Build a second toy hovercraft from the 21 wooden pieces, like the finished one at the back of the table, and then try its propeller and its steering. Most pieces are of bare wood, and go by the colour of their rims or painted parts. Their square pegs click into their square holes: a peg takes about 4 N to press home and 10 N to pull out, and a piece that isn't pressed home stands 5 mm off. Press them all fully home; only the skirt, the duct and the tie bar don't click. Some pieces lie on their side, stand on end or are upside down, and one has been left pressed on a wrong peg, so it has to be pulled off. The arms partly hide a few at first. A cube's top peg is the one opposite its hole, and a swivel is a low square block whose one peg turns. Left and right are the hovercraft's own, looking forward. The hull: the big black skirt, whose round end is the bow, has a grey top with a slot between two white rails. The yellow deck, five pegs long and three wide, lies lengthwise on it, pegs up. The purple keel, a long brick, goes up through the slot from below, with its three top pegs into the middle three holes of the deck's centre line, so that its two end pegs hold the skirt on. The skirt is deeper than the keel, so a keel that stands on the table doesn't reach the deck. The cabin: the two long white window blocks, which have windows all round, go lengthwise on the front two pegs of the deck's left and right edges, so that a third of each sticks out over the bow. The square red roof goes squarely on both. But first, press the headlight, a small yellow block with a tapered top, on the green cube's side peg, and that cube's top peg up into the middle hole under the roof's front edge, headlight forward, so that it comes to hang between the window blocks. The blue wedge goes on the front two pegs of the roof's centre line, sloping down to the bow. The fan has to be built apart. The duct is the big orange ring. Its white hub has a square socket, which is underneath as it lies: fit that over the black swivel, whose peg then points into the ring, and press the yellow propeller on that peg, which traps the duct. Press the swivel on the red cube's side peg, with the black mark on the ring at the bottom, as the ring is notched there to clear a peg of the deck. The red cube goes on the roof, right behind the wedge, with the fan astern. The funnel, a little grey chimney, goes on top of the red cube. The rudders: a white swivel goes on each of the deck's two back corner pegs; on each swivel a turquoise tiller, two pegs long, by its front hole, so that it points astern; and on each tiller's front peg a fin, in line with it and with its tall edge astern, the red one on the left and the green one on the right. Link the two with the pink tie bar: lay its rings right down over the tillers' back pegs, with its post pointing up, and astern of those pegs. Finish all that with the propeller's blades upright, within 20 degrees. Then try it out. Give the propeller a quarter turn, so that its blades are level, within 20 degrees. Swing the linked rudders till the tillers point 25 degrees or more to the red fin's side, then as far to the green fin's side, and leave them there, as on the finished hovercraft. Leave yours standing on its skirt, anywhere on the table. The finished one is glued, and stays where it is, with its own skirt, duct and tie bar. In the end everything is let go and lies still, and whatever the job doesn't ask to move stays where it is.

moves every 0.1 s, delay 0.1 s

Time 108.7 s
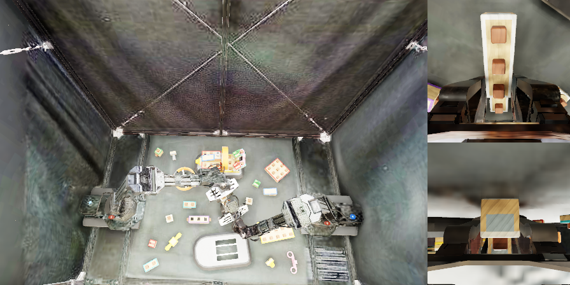C564 R513803316458550576412499452031 L511796317505600491412500453031

R501500500500500500470
R500500500500500500470
R500500501500500500470
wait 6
R502503500499500499490
R504507499
R505510499499501498490 L501496500500499499490
R507514499498501497490 L502492500
R506514498498500497490 L502493500
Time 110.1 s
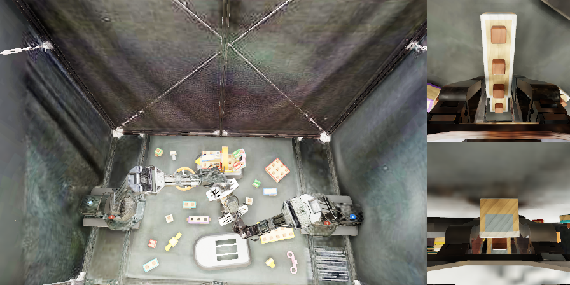C564 R513803316458550576412499452031 L511796317505600491412500453031

R506513499498501497490 L503490499501500498490
R506512499498501497490 L504487499
R507513499498501497490 L504486500
R507512499498501497490 L504484499500500497490
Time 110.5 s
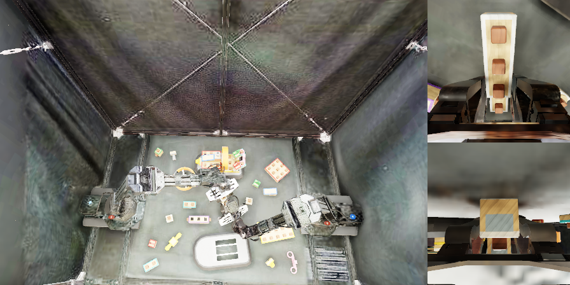C564 R512803316457550576412499452031 L511796317504600492412500453031

R507512499498501497490 L506481500500500496490
R507513499498501496490 L507479500500500495490
R507513499498501496490 L506480500500500496490
R507513498498501496490 L506480500500500496490
R507512498498501496490 L507480500500500495490
R508513498498501496490 L507480499500500495490
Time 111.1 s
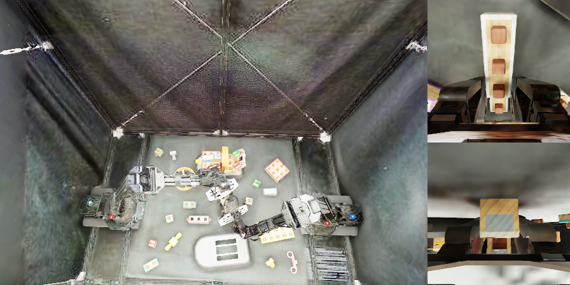C564 R512803316457550576412498452031 L510796317503600492412499453031

R508512499498501496490 L507480499500500495490
R508513499498501496490 L507480499500500495490
R508513498498501496490 L506481500500500496490
R508513498498501496490 L507482500500500496490
R508513498498501496490 L506486501501500496490
R508512498498501496490 L499507500
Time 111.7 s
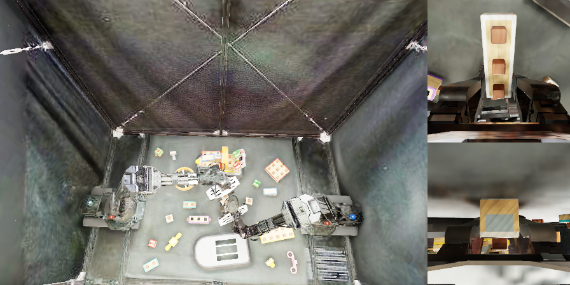C564 R512803316457550576412498452031 L513788317510599492412505453031

R508512498498501496490 L496513499500500503490
R508512499498501497490 L495512498500500504490
R508513498498501496490 L495512499500500504490
R508513498498501496490 L495511499500500503490
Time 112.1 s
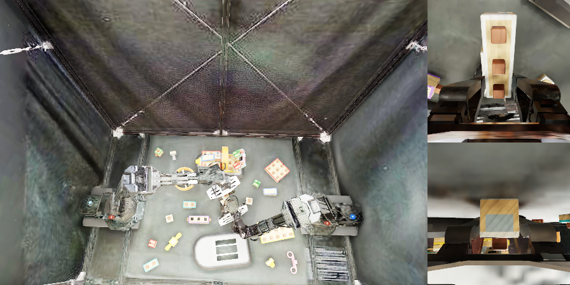C564 R512803316457550576412498452031 L513789318509599493412505453031

R508513498498501496490 L497507500
R508512498498501496490 L499505499
R508513498498501496490 L499503500
R508512498498501496490
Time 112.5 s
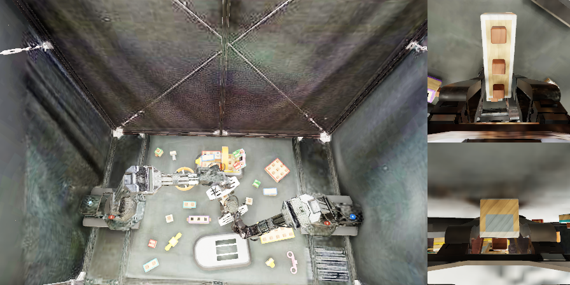C564 R512803316457550576412498452031 L512790318508599492412503453031

R508512498498501497490
R507512498498501497490
R507509499498501497490
R505505499499500498490
R503502500500500499490
R502499500
R502500500
R502500500
R502500500
R503499500
R502500500
R502500500
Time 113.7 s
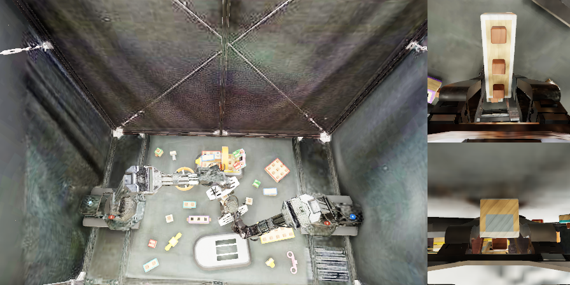C564 R512803316458550576412499452031 L512791318508599492412503452031

R502500500
hold
L497485500500499500490
L493471499500498500490
